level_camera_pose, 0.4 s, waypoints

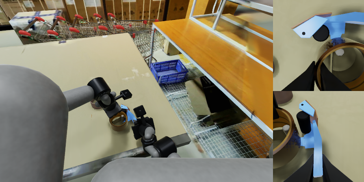R 0 589 357, -41 53 74, 88 1 48, 12. L -105 563 387, 13 97 20, 57 9 -82, 8. Base. Camera 624, 0 72 69, 100 0 0
R500647339459553574588501548012 L474641347513597520557509418008 B500500500

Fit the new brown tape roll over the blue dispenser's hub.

R500647339459553574588501548000 L474643347514597518557507418000
